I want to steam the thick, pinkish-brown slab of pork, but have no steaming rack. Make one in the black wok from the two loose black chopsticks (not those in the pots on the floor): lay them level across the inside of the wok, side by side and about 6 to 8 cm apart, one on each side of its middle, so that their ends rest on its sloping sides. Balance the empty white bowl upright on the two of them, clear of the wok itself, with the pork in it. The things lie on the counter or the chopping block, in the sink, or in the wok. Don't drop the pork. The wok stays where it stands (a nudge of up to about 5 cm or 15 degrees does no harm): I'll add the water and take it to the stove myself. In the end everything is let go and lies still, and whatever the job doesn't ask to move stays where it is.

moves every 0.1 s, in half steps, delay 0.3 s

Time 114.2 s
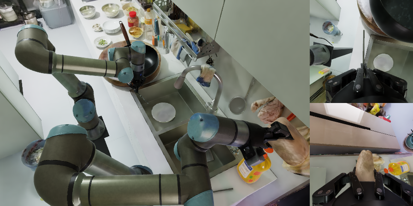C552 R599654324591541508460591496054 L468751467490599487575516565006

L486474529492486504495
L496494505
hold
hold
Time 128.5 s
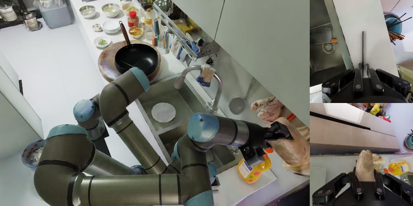C552 R599654324591541508460591496054 L548791320500600500515500401019

L499504502
L497504501
L499504502
L499504502
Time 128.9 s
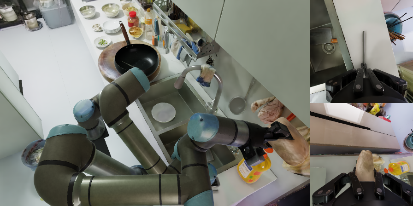C552 R599654324591541508460591496054 L549791320500600500515500401005

L499504502
L497504501
L497492501
L499480502
L499468502
L503460499
L500462500
L502462501
L503466499
L503476499
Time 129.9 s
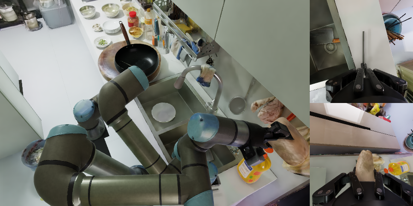C552 R599654324591541508460591496054 L548786321499600501515501401005

L503488499
L503494499
L502496501
L500496500
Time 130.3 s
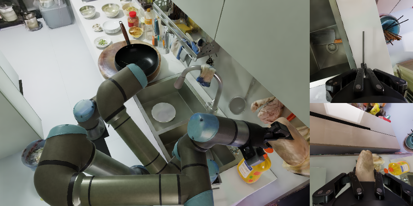C552 R599654324591541508460591496054 L548782321500600501515501401005

hold
hold
hold
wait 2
L500492513500496500496
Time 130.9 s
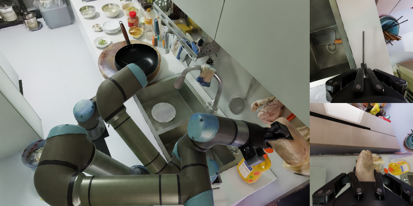C552 R599654324591541508460591496054 L548781321500600500515500401005

L497468546500486500496
L493434595500472500496
L481404646498458499496
L465384687498446499496
L442378717500436500496
L415378735500430500496
L387390742500424500496
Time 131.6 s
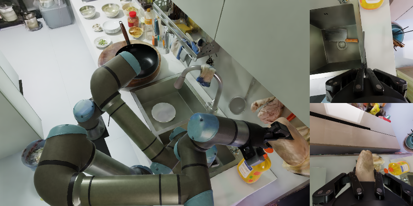C552 R599654324591541508460591496054 L545766344500600500537500407005

L363408738500422500496
L344430723499422502496
L334452699500426500496
L335474671498430499496
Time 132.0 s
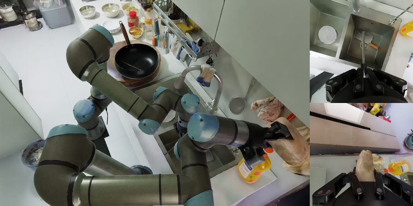C552 R599654324591541508460591496054 L529748382500600500571500429005

L346492639500438500496
L367504609500448500496
L396508574500460500496
L436508545500476500496
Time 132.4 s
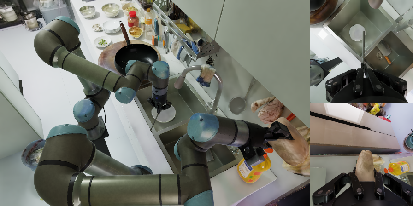C552 R599654324591541508460591496054 L500739417500600500595500469005

L473504518500490500496
L494502504
hold
hold
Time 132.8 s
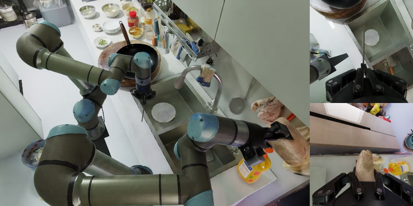C552 R599654324591541508460591496054 L482740431500600500600500491005

hold
L504498506499496502496
L516490527499488502496
L531478557501478504496
L545468592500466506496
L552466626499458508496
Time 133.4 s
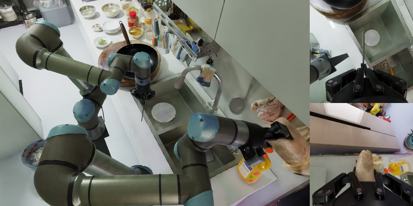C552 R599654324591541508460591496054 L483740431500600500600500493005

L550468661499450510496
L541472694498444512496
L525480722496440511496
L500492744494438511496
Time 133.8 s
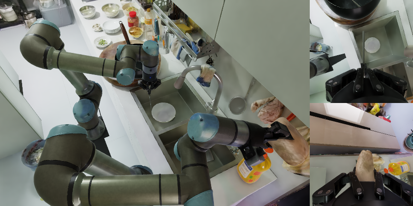C552 R599654324591541508460591496054 L492734453495600499598505518005

L470506752494440511496
L440516752492442510496
L418524738493446508496
L403528714493450508496
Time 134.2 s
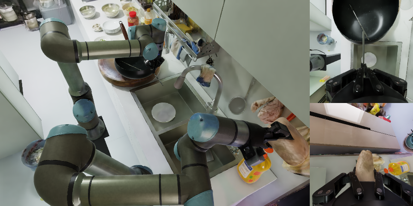C552 R599654324591541508460591496054 L494732490490599494586512550005

L401530675494458506496
L413526631494468504496
L441518579497482501496
L474508533497492501496
